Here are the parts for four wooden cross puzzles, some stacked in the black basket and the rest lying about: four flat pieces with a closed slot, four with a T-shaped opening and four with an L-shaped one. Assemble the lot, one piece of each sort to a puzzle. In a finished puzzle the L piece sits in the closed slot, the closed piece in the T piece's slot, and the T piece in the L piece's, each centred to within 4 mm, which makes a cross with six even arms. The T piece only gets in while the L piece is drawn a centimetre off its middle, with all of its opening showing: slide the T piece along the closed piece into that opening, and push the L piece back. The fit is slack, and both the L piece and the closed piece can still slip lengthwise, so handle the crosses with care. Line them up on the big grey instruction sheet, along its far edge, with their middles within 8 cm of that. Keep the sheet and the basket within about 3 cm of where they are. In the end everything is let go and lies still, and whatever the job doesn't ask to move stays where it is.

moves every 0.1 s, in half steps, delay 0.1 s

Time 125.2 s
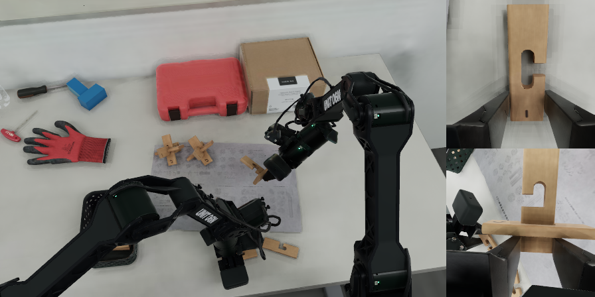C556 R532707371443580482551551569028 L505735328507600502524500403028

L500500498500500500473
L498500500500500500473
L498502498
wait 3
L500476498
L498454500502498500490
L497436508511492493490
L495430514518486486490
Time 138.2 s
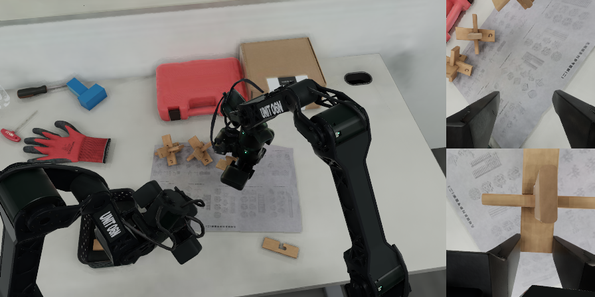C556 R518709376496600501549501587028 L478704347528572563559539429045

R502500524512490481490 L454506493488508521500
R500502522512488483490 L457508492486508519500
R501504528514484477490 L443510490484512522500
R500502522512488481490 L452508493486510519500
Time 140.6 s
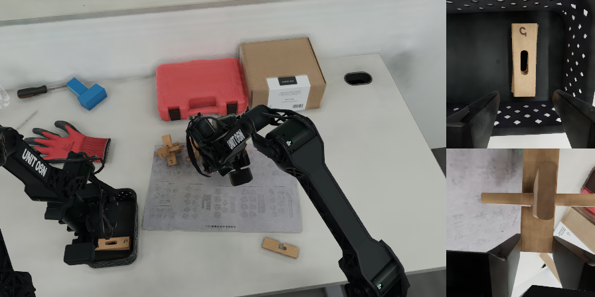C556 R518717403536569563473443578028 L425718337508600500508499400046

R500512502
R500512502500498498490
R502512502
R500512502
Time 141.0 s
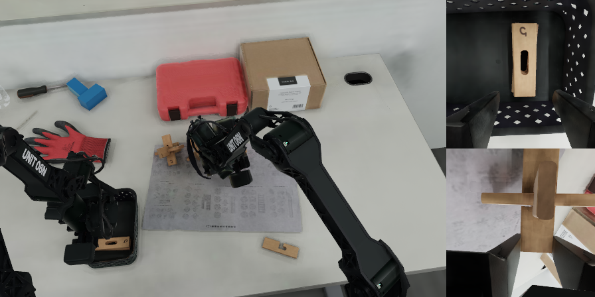C556 R518719403536568564472443577028 L425718337508600500508499400046

R500510502
R500504502
hold
hold
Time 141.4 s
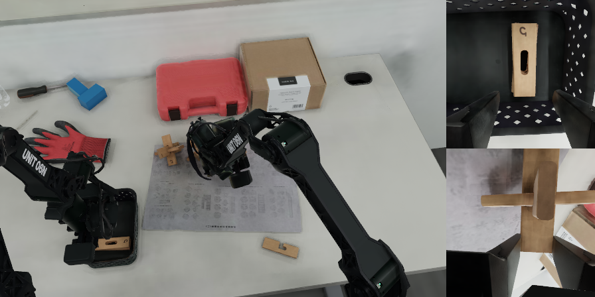C556 R518720403536568564472442577029 L425718337508600500508499400046

hold
R500502498502498498516
R500502500502500498516
R500502498500500500514
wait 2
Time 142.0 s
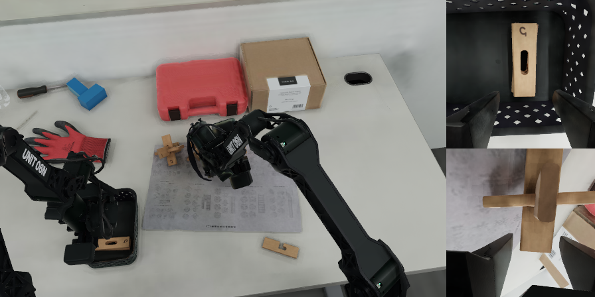C556 R518721403536567565471442576043 L425718337508600500508499400046

hold
hold
R493484487
R485468472
R479458450499508506500
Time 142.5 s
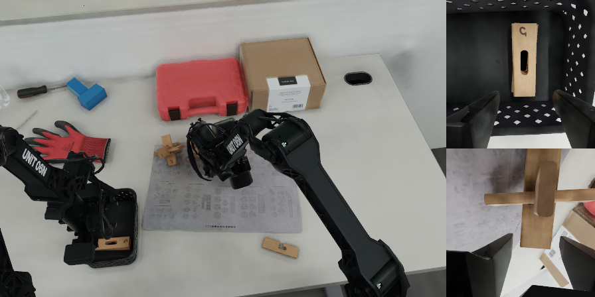C556 R517719402536568564471442576043 L425718337508600500508499400046

R479456434501514514500
R490474437500522522500
R501494448499528526500
R510506457499532526500
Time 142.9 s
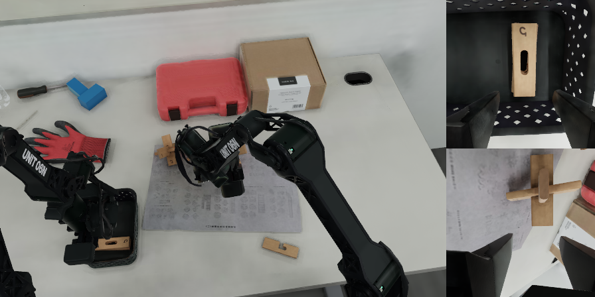C556 R514712390535571561486440578043 L425718337508600500508499400046

R512510459499532526500
R510512463497532526500
R512512463498534524500
R512510463500536522500
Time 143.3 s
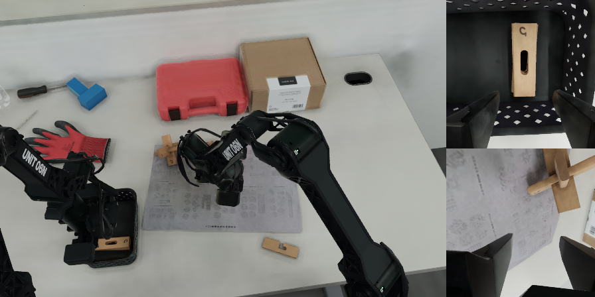C556 R516714383535577554512440579043 L425718337508600500508499400046

R512510463500536522500
R512510465498536522500
R510512463498536520500
R510512463498536518500
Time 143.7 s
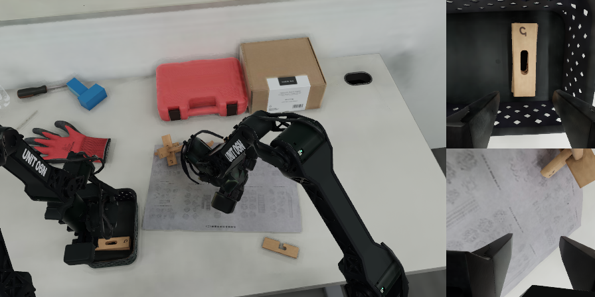C556 R519716375535583543543445571043 L425718337508600500508499400046

R512512465498538516500
R512510465498538516500
R512510465501538514500
R512510463499540514500
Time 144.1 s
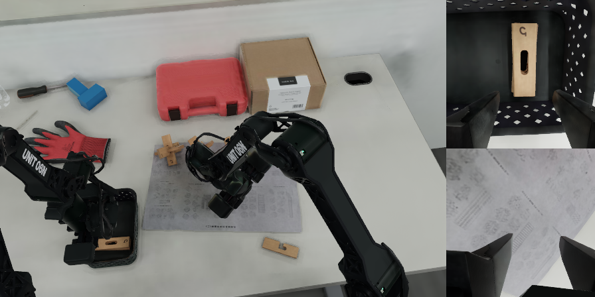C556 R521718368536587533566451557043 L425718337508600500508499400046

R510510465499540512500
R510510465499540510500
R512510465501540510500
R512512465499540508500
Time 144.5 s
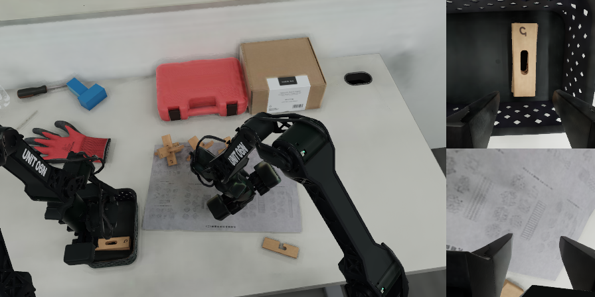C556 R523720361537590524583457535043 L425718337508600500508499400046

R512510465499540508500
R507510467501540506500
R512512463500542504500
R511510467500542504500
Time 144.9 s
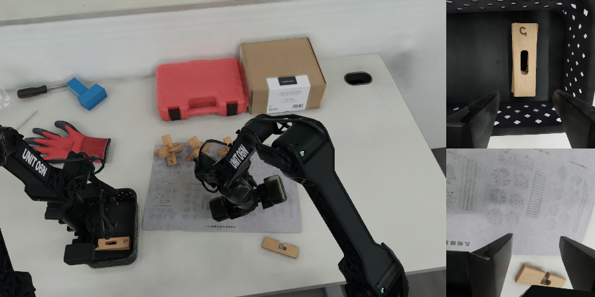C556 R525721355538592515591461514043 L425718337508600500508499400046

R512510465500540502500
R512510465500540500500
R512510465500542500500
R512510465500542500500
